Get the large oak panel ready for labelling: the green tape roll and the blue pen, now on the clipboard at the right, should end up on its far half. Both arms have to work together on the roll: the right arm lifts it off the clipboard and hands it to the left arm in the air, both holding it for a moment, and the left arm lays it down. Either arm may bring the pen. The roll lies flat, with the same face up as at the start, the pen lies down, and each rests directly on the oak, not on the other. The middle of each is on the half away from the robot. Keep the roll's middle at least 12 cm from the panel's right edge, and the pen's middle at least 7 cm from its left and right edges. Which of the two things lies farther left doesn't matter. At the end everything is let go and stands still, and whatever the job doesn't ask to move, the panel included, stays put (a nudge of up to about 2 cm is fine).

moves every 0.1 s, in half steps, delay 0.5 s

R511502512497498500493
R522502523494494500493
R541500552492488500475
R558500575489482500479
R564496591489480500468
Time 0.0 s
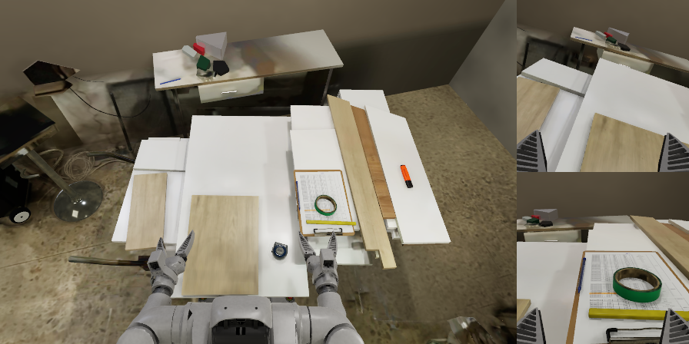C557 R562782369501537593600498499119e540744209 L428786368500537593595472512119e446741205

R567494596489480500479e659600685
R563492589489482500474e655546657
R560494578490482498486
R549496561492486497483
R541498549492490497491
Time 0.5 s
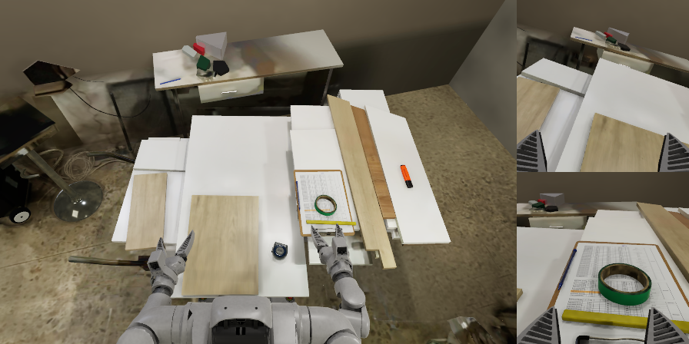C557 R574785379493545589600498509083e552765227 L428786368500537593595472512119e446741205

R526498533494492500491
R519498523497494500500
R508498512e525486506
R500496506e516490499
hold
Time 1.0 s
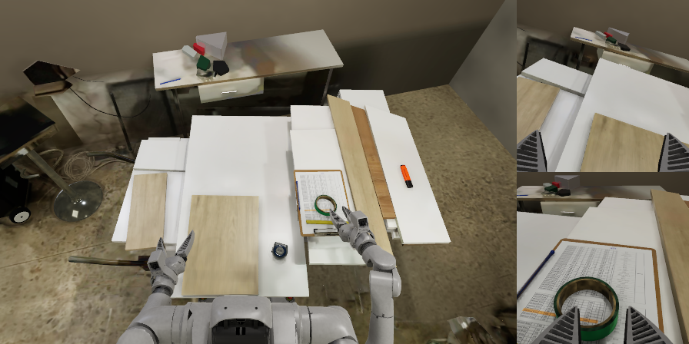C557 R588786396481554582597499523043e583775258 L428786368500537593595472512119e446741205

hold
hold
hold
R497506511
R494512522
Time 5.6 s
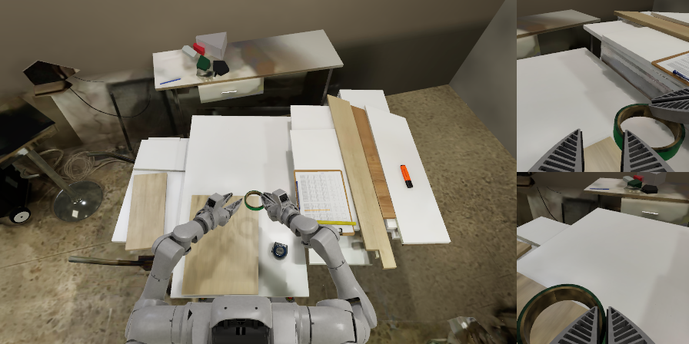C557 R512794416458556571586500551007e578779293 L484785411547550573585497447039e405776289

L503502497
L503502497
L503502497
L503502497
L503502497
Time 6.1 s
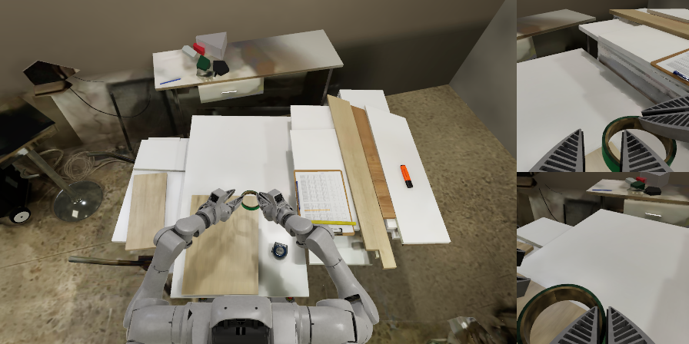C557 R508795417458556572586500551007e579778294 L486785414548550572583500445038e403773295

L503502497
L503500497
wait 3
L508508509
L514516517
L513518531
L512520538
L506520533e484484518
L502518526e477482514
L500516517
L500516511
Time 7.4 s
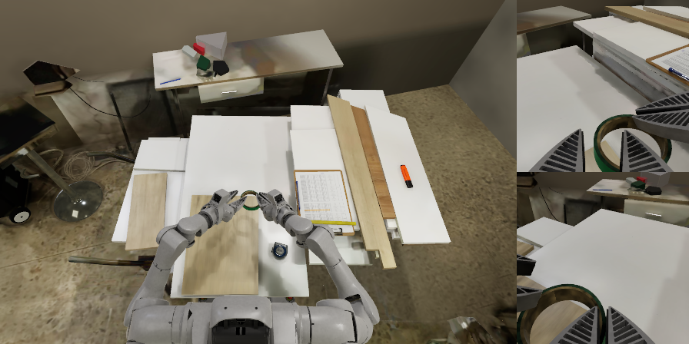C557 R508795417458556571586500551007e580778294 L489788415550551570582498443038e403773297

L498512507
L496510507
L496506504501498501462e486490502
L496502504501498501462e487490504
L496498504501500501483
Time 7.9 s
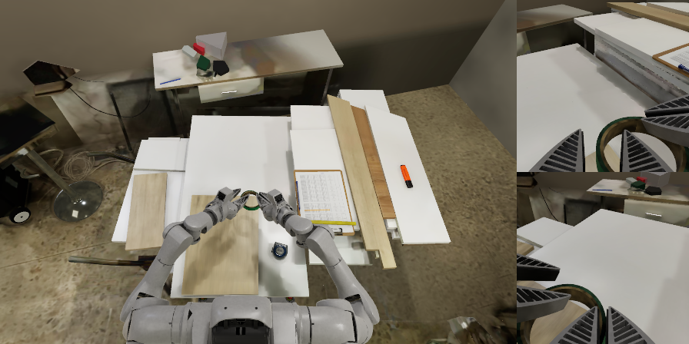C557 R508795417457556571586500551007e580778294 L492793420549551571583499444038e401771300

L500496503500500500490
L500498503501500499490
L500498503501500499490
hold
hold
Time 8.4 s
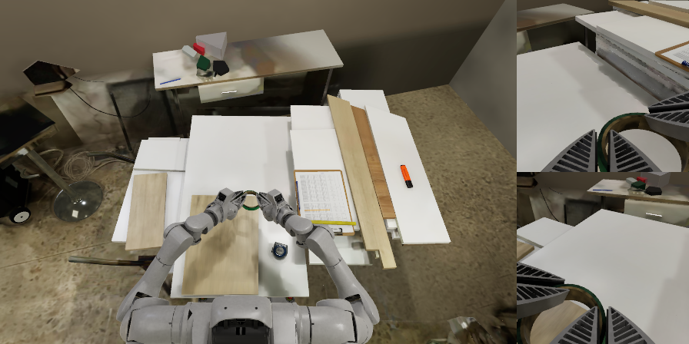C557 R508795417457556571586500551007e580778294 L491795420548551571583499444011e399770300

hold
hold
hold
hold
R500500500499498499530
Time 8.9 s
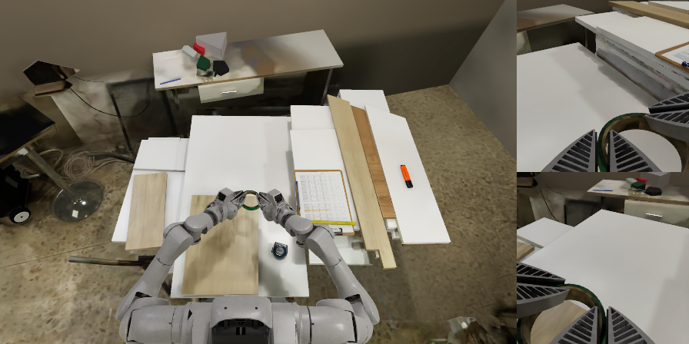C557 R508795417457555571586500551007e580778294 L491795420549551571583499444010e399769300

R500500500499498499530
R500498500500500500522
Re523488503
R502484493e528486509 Le486488508
R509470492 Le483484508
R527450482500506500500 L483506500501498501491
R542442471499510499500 L469512496500496500491
R567472472497522500500e505502482 L438528490499492501491
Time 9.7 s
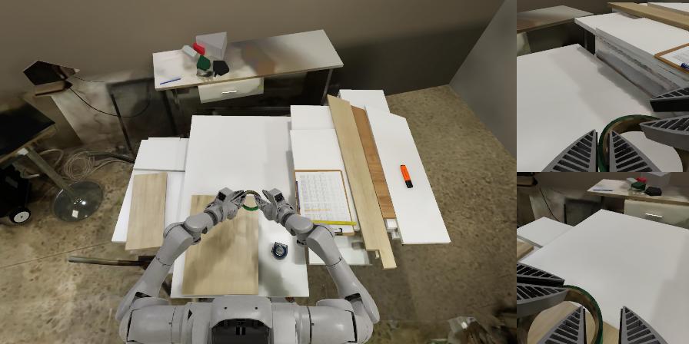C557 R508795417457556571586499552035e580777295 L492794421549550571583499444009e398769299

R590500478497532500500e517502457 L415540487499490501491
R608516483496538498500 L399552483499488501491
R600518480496536501500 L393556480497488500491
R584516481496532501500e517500454 L392560479497488500491
R573516483496528501500e532490461 L392562479499486501491
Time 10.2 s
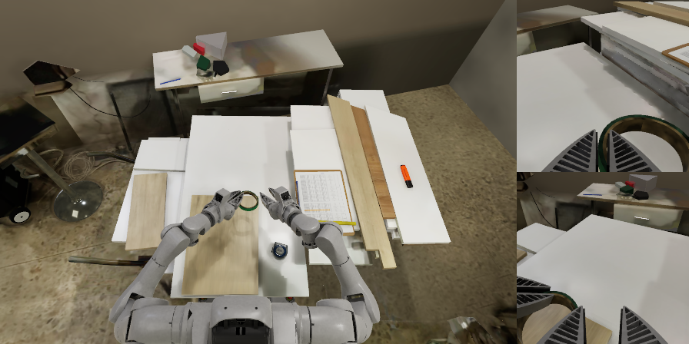C557 R516784414463556574589499545035e580777296 L486796421547550573584500446009e394767297

R564512489497522500500 L397562479499488501491
R551510490499518501500 L409560479497490500491
R533508491499512501500e499502473 L435562484497492500491
R521506493497510500500e479510484 L459566489497494500491
R513504496497506500500 L482556495
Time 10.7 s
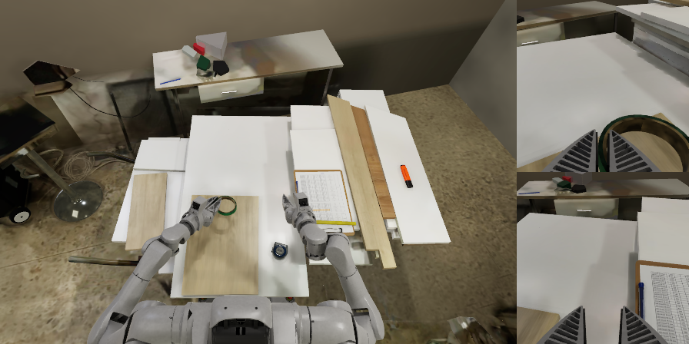C557 R541786411488558581599499516035e582778287 L460806418539550578590500456009e385761280

R497504494e425526508 L494544497
R494498500e420522518 L500530500
R493496501e459510509 L499522501
R497496500 L500510503
hold
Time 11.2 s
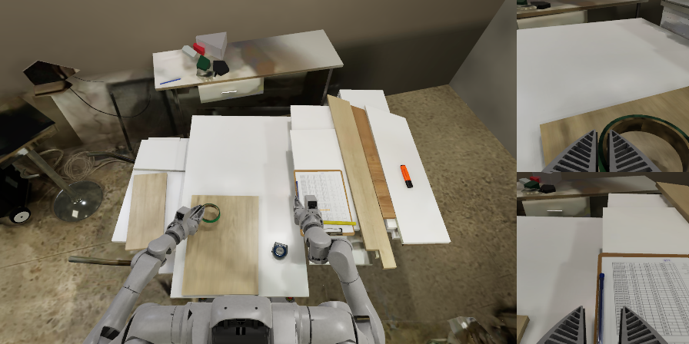C557 R552787409497558582600499504035e580779282 L443820415533551580593499462009e383759270

hold
hold
hold
hold
hold
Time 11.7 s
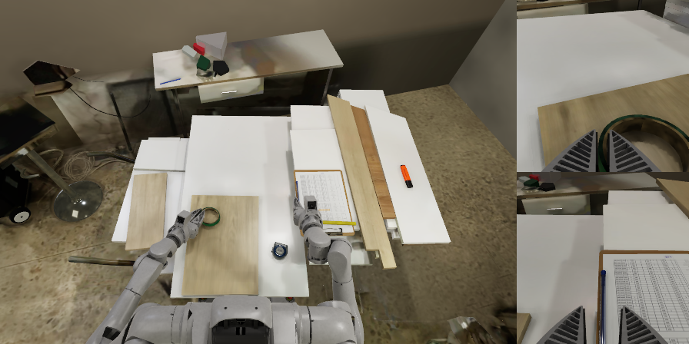C557 R551788409497558581600500503035e567783284 L443827415533551580593499463009e384760270

hold
R500506508 L500500500500500500527
R500510517 L500498500500500500527
R496516531500500500493e547488503 L500498500500500500521
R496518540501500501493e559484504 L500496500
R506518536501502499493 L497486497
R501518527 L496478493
R497518520 L495464480
R498518516e528490495 L492450472
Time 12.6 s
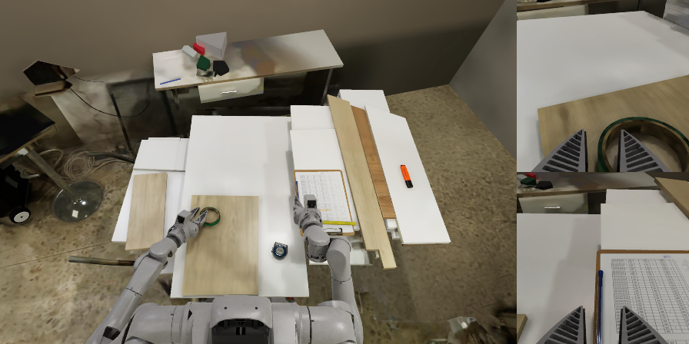C557 R552789410498559581600499503035e567783285 L443826415533551580593499463032e384760270

R497516508e528490495 L494450464
R500516503 L494460462
R497516500 L497476467
R499514501 L499488473
R497508500499498501474 L500498483
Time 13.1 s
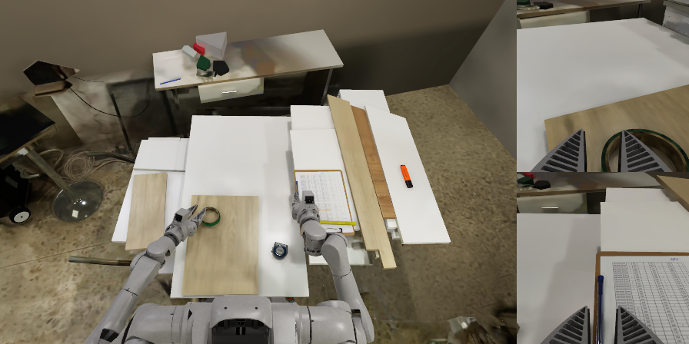C557 R552794418499558581600499502026e575781286 L441819414532550581593500463034e383758268

R497504500499500501474 L502504490
R497504500499500501493 L502506493
R494504500499498501495 L502504496
R493504498500498503495
R493504498499498501495
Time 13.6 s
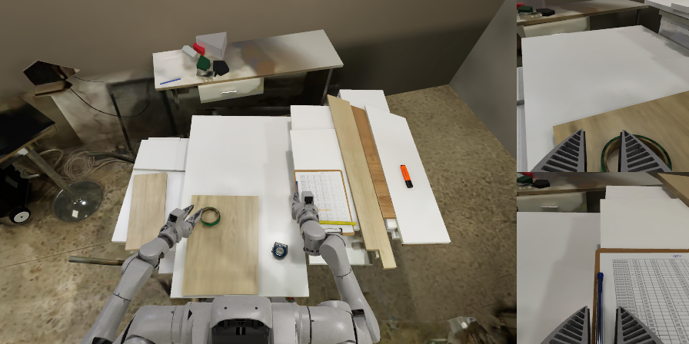C557 R552796419499558581600499502017e579780284 L440809409532550580593500463034e381754262

R496502498
R496502498
R494504500
R494504500
R496502498
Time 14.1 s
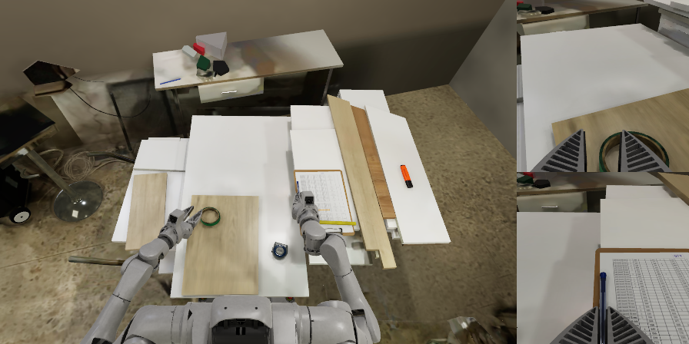C557 R552796419498558581600500502006e579779284 L440810408533550580593499463034e381754262

R494502500
R494504500
R494504500
R494502500
R494502500
R494504500
R496504498
R496504498
R487488498501496501495
R482474498501494501495
R451460495499488501495
R425450494500484500495
R397466496501480501495e503492541
R384490494501480501495e508492528
R391506496503484500495
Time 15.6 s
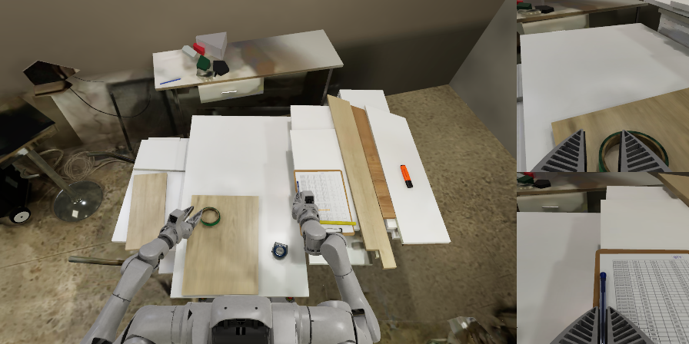C557 R551795419498558581600499503006e579779286 L440810408533551580593499463034e381753262

R394514496501484501495
R390524494500484503495
R394534496501484501495
R397546496501482501495
R404556495500482503495
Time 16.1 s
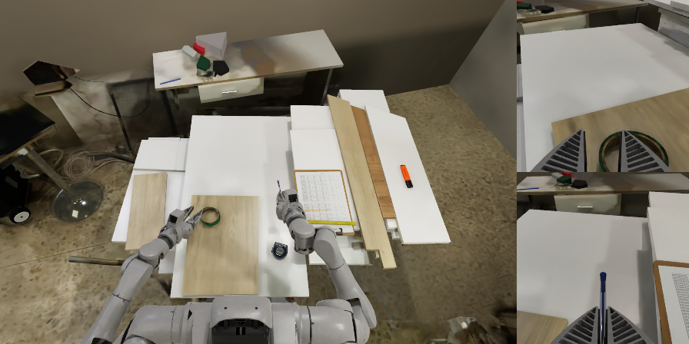C557 R529790416486559580598499518006e577779293 L440810408533551580593499463034e381753262

R414566496499484501495
R418572498500486500495e482506492
R429570498500486500495e482506492
R431568494499488501495
R456564497500492503495
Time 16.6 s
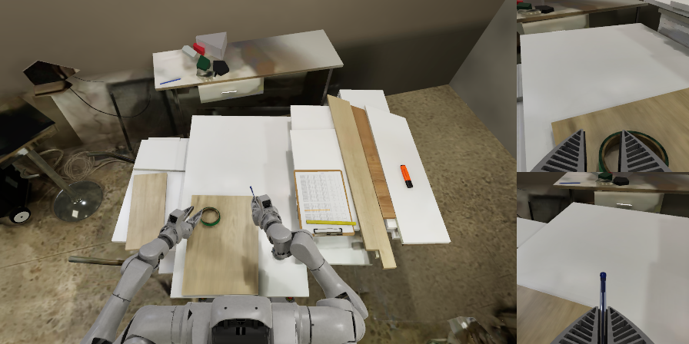C557 R502800414473558577594499533006e572780294 L440810408533551580593499463034e381753262

R474558502
R494548503
R499542499
R501532499
R500526497
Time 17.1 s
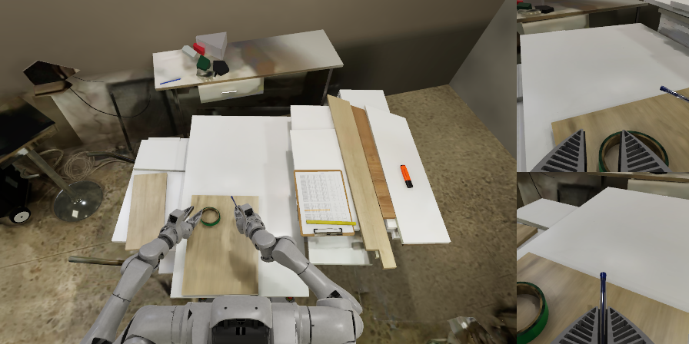C557 R483818412464559573589499545005e569781293 L440810408533551580593499463034e381753262

R499516499
R499508499
R499504499
R497502497
R497502497
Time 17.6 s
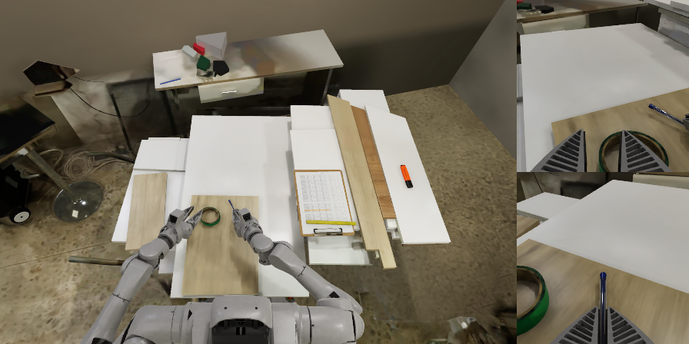C557 R482827413463558573589500545005e570782291 L440810408533551580593499463034e381753262

R497502497
R499502499
R497502497
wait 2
R499502499500498500531
R499502499500498500531
R500498500500500500523
R499496501500500500505
R500484497
R503472494
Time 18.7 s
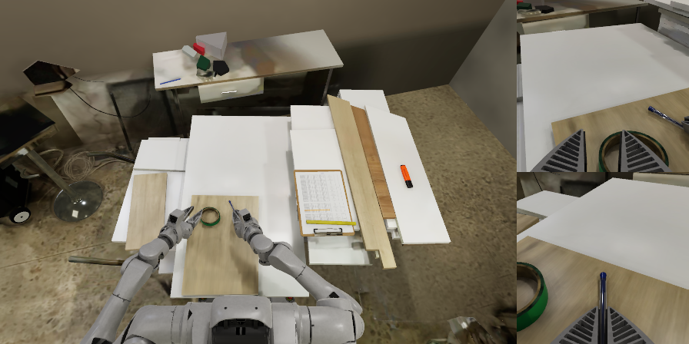C557 R482829413463558573589500546009e570782291 L440810408533551580593499463034e381753262

R509448480
R515434466
R518434458
R518444455
R512464464
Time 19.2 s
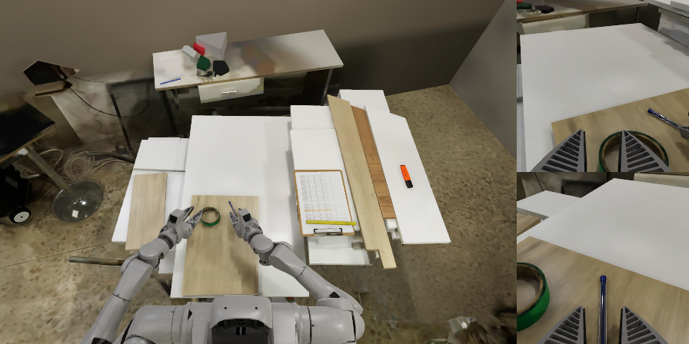C557 R482828412463558573589499546035e570782291 L440810408533551580593499463034e381753262

R508480473e492504483
R505492485e490504487
R497500491
hold
hold
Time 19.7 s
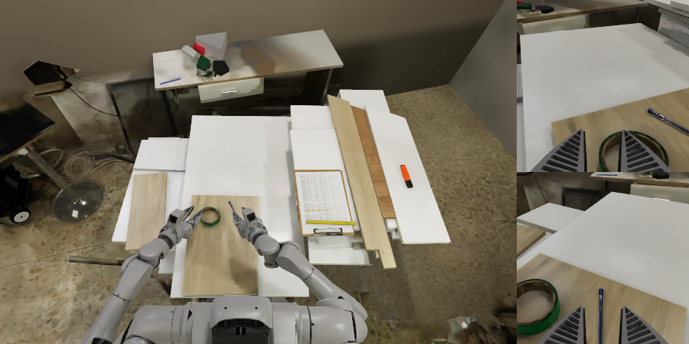C557 R486811405463558573589500545035e572781288 L440810408533551580593499463034e381753262

hold
hold
hold
hold
hold
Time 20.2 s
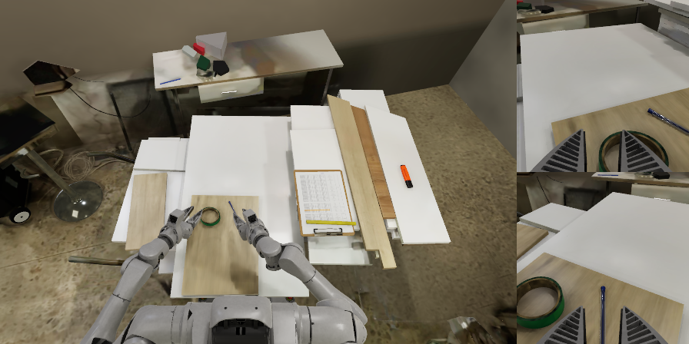C557 R487809403463558572589500546035e572782286 L440810408533551580593499463034e381753262

hold
hold
hold
hold
hold
